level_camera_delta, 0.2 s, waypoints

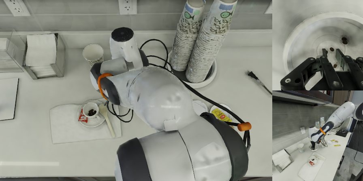R -51 878 464, 0 100 1, -87 0 -49, 27. Camera 893, -1 89 45, 100 1 0

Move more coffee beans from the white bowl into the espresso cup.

R501502500499498500474
